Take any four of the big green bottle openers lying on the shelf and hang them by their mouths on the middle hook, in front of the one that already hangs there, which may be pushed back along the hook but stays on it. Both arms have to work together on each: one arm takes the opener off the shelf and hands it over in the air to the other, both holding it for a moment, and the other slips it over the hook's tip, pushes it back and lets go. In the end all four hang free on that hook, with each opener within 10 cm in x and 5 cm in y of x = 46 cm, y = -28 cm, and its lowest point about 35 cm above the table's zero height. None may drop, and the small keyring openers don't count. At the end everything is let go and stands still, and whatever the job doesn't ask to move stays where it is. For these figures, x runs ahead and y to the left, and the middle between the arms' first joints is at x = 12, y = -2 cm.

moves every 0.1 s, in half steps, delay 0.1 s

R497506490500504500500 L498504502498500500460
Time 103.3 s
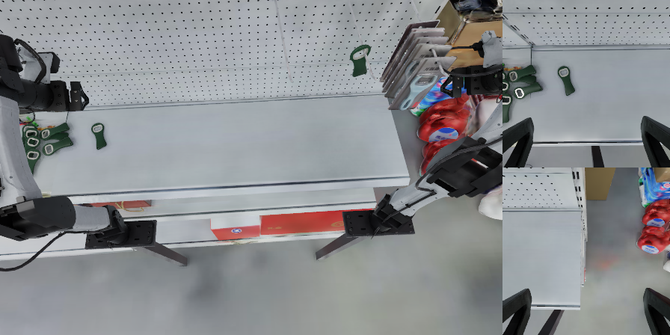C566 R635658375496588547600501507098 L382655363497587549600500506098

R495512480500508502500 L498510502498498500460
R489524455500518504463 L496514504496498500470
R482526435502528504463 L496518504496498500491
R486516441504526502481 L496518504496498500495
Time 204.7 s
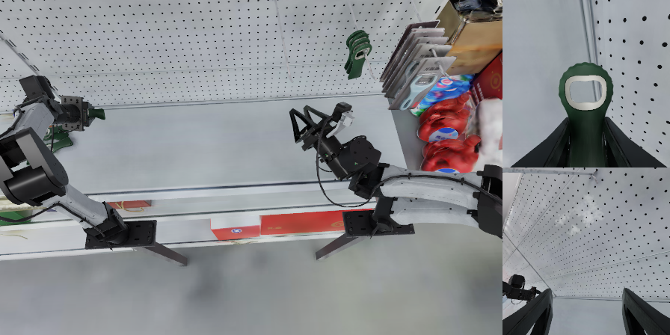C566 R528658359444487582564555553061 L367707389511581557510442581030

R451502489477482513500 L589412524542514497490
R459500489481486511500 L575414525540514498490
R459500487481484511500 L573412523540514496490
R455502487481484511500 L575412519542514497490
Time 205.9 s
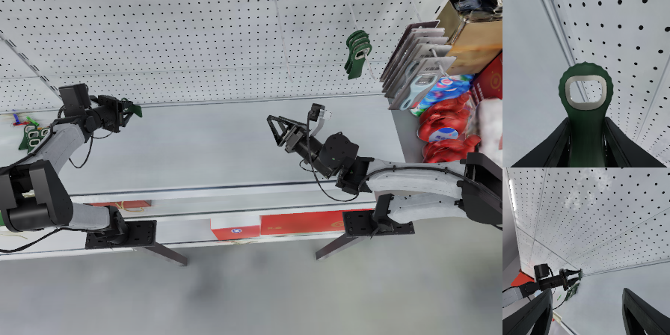C566 R512663356430498572544578545061 L402699389535563569517423562030

R449498485479480513500 L590406496545518487490
R457500485481484511500 L576410497541516489490
R457498485481484511500 L574406497543516487490
R455496485481482513500 L578404495543516487490
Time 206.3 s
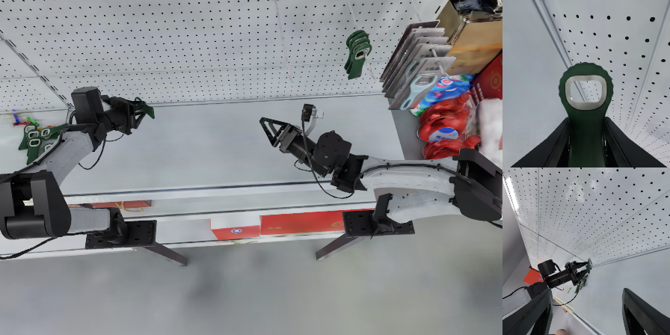C566 R507665355425501567537584540061 L414696387544556571517418554030

R447498485479480513500 L591402486545518485490
R455498485483484511500 L575404489543516485490
R457494485483484513500 L569402488543514483490
R455492485481484515500 L573402485543514481490
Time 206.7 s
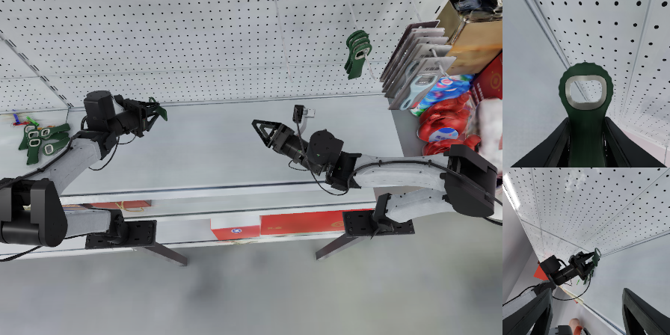C566 R502667354421504561531589534061 L426693384553548570518413546030

R449492483479482517500 L586398475545518479490
R457488485483484515500 L573402479543516483490
R457486483485484515500 L565398480543514481490
R453484483483484517500 L568396476543514479490
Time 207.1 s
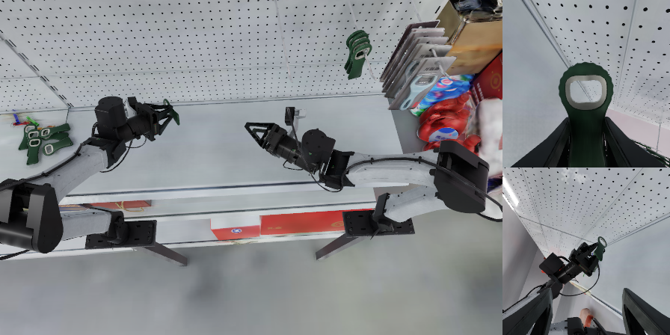C566 R497670353417507555525593526061 L438691379563539567516409538030

R447484485481482519500 L576396467546516475490
R455482485485484517500 L564400470541514479490
R457484483485484519500 L558396470542512475490
R455482485485484519500 L560392468544514473490
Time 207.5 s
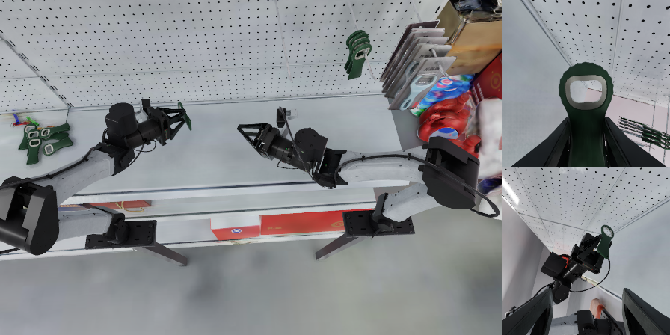C566 R491672351413508549519596518061 L449689374572531562515406530030

R447482485483482521500 L571392456544518471490
R457480487487486517500 L556400465540514474490
R461478486487486517500 L548402469538512474490
R465476486489486517500 L540408470536510474490
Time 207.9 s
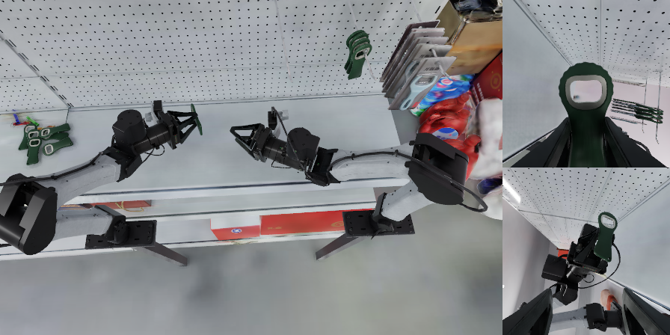C566 R486673350410508543513599510061 L459684368580520557511403520030

R463478488489488517500 L540412466534510474490
R465480490491488513500 L536414466532510474490
R471480490493490514500 L528414472532508476490
R474476492495492512500 L519416477530504476490
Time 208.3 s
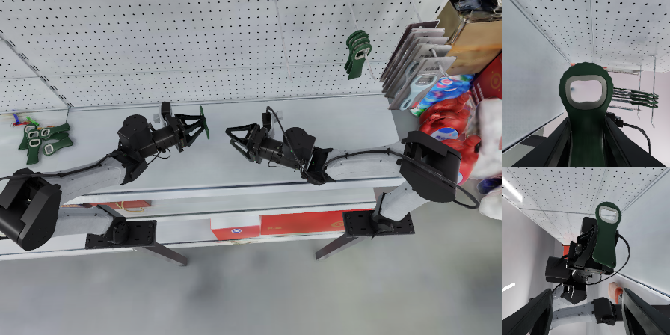C566 R483674349408506538509600504061 L465682364584514552507401514030

R476478493495494512500 L517420479527504478490
R476480495497494510500 L515422481525502478490
R476482495497494510500 L513424481523502479490
R476482495497494510500 L511424479523502479490
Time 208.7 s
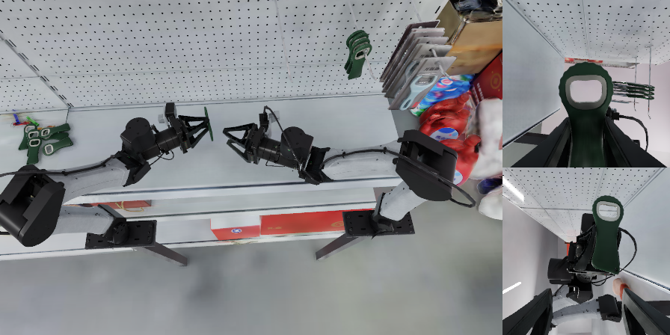C566 R481674348407505536506600501061 L468681362586509549505401510030

R478482495497494510500 L511424479523504479490
R480480495500494508500 L507428482523502479490
R482480495501496508500 L503430486521500481490
R484478497501496508500 L501432486519500481490
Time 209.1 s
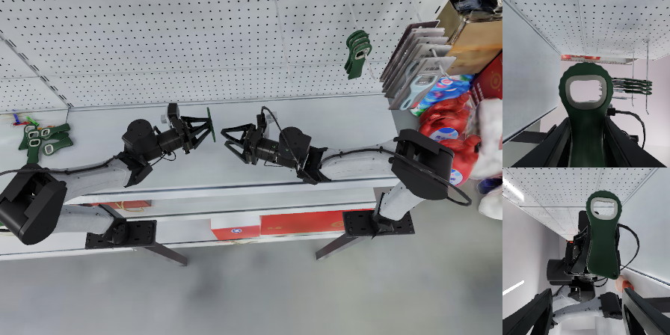C566 R480674348406505534505600498061 L470680361588507548503400508030

R486480497502498506500 L501430486519500483490
R486480497502498506500 L499430488519500483490
R486480497504498506500 L499432488519500483490
R488484497 L499434490519500483490
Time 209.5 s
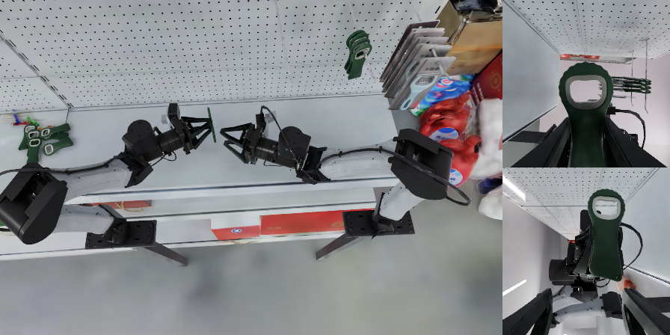C566 R479673348406504534503600498061 L470679361588505548502400507030

R494494496 L497446492515498487490
R496498496 L498468496508498493490
L498488500
hold
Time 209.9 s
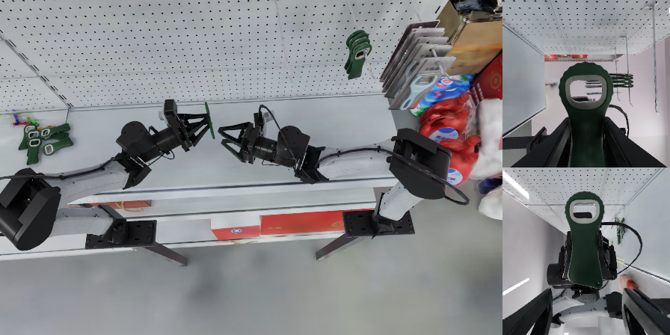C566 R478672347406502533501600499061 L470671359588496548495400499030

L500506502
L500506500
L500506500
L500506500
L500506500
L500506500
L500506500
L500506500
L500506500
L500504500
hold
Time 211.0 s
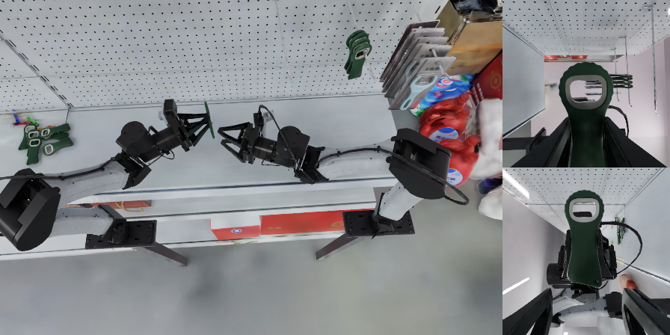C566 R478672347406501533501600500061 L470671359587496548495400500030

hold
hold
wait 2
R490500507498500498500
R479498515498500496500
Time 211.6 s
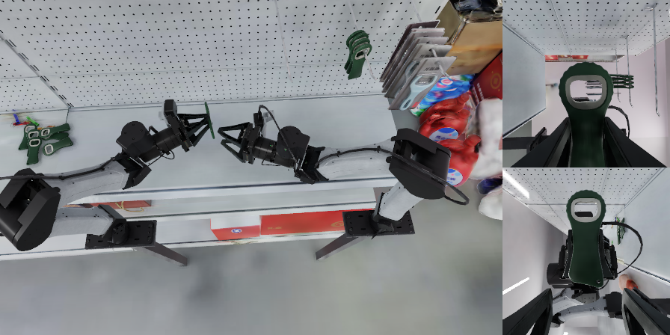C566 R477671347406501533501600500061 L470671359588496548496400500030

R477500515
R481510515499500492500
R487520513497500492500
R487522515497500492500
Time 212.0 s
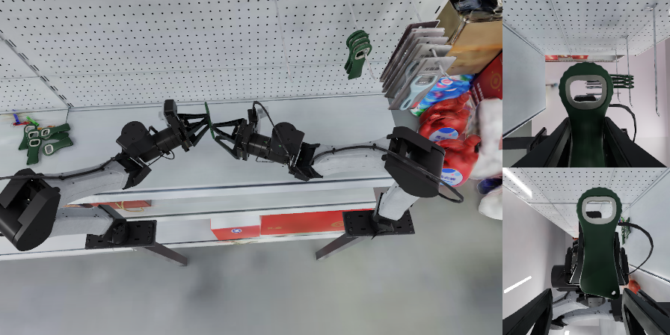C566 R473669348405500532500600500061 L470671359588496548496400500030

R491520513497502492500
R491516513497502492500
R491514513498502494500
R489514515498502494500
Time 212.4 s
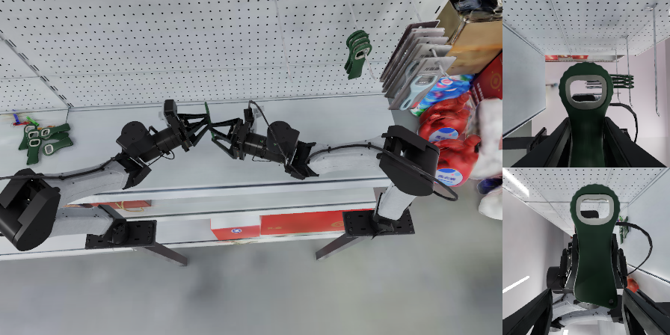C566 R471669349405501531501600500061 L470671359588496548496400500030

R493518514498502494500
R499516512496502494500
R503514510498502494500
R503512510498502494500
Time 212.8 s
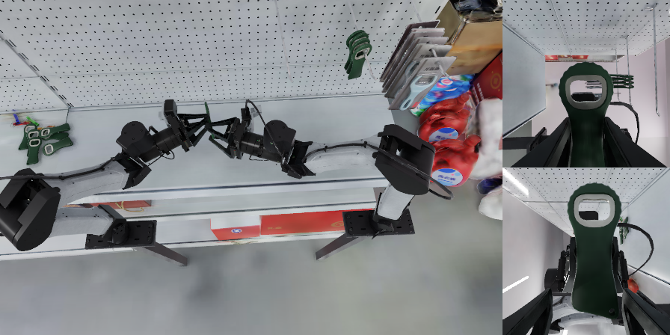C566 R469670350405501531501600500061 L470671359588496548496400500030

R503512510498502494500
R503512510498502496500
R504512506
R502510504
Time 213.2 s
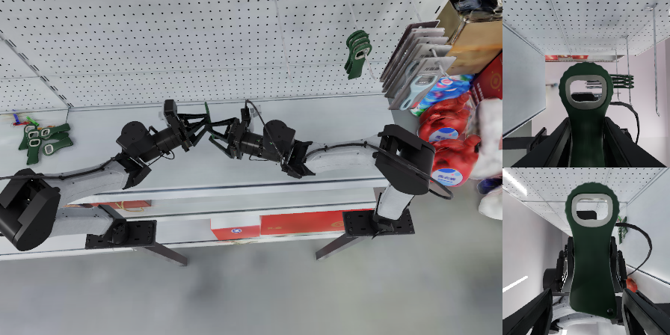C566 R469670350405502531502600500061 L470671359588496548496400500030

R502508504
R502506504
R502504504
R502504504
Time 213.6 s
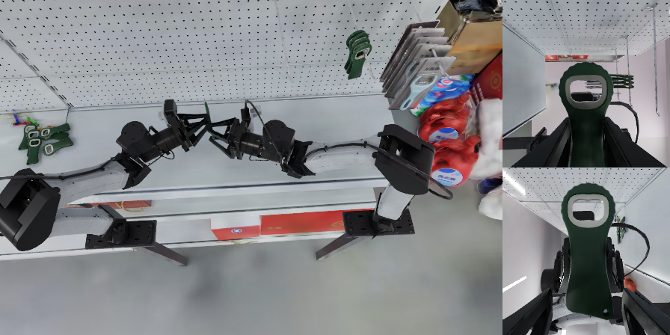C566 R469671350405503531503600500061 L470671359588496548496400500030

hold
hold
hold
hold
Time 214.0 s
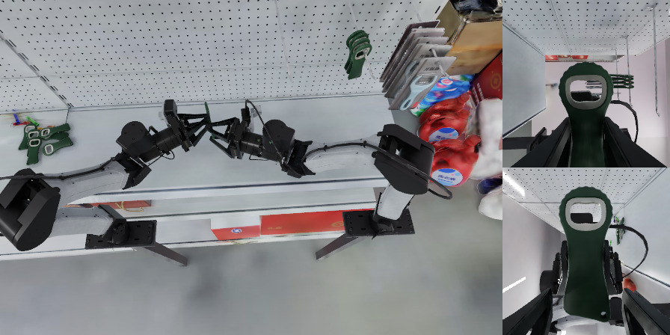C566 R469672350405504532504600499061 L470671359588496548496400500030

hold
R502500498500500500460
R502500498500500500460
R502500498500500500460
R502500500500500500465
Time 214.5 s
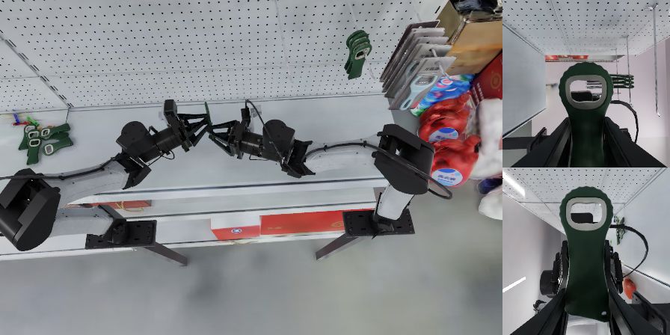C566 R469672350405504531504600499036 L470671359588496548496400500030

R502500500498500500465
R502500498500500500465
R502500500
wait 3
L500500500500500500524
L500500500500500500524
L500500500500500500521
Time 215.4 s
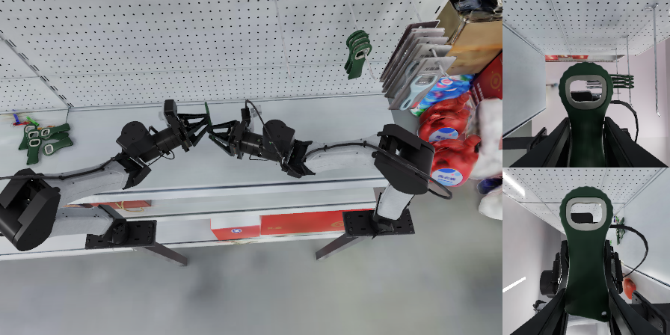C566 R470672350405504531504600499036 L470671359588496548496400500042

R500494500
R498492500
R498492500
R508492500 L490500497
R518492503502502500490 L480500495
R542492503510508497490 L455502489
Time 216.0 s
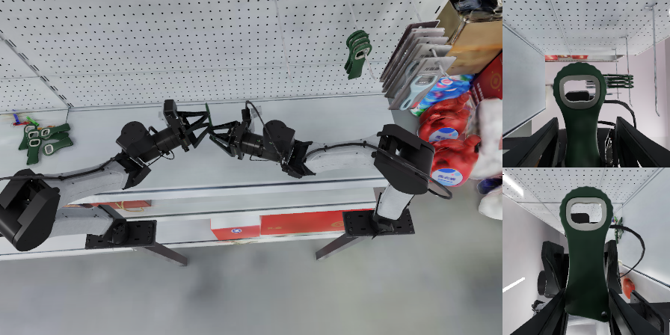C566 R470673350405505531505600499035 L470671359587496548495400500052

R562486502520512495490 L433506486
R576476497533518492490 L419512481
R582468499543524491490 L422516473494506502500
R584468501549530487490 L443522474492510503500
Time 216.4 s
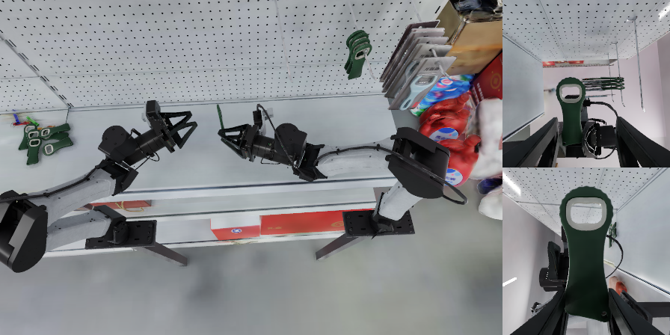C566 R479674349407506535509599507035 L457668358585492552494400495052

R586472503551532485490 L463526478490512503500
R584472501553532485490 L487526483488512503500
R584472495553532483490 L497524488488510503500
R582466495555532483490 L503518490488508501500
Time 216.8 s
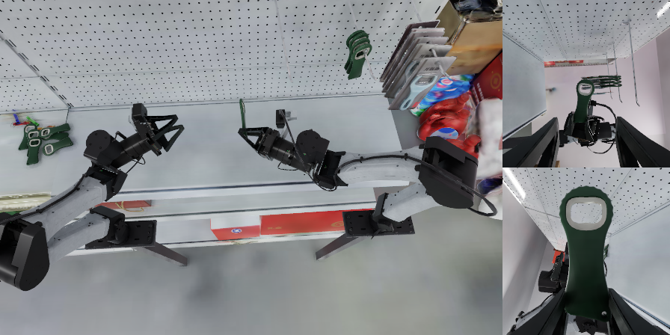C566 R493671350413504548519594527035 L451669356586493550494400495052

R584460495555532485490 L502516496490506501500
R586456497555532485490 L500514498490504501500
R586456497553532485490 L500514500492502501500
R586454497553532485490 L500514500492502501500
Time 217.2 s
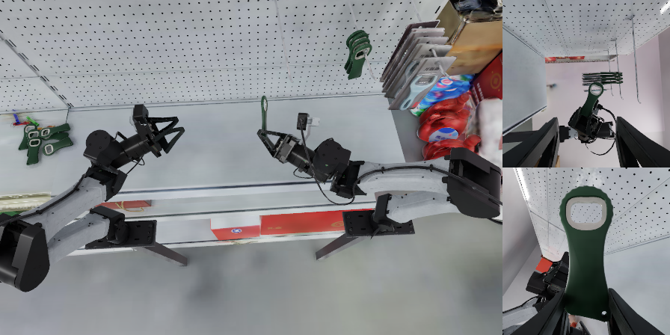C566 R506667348420497560532583547035 L451670355587494548495400497052

R586454495553532483490 L500510500
R586454495551532483490 L500506500
R587454493551534481490 L500504502
R587454493551532481490
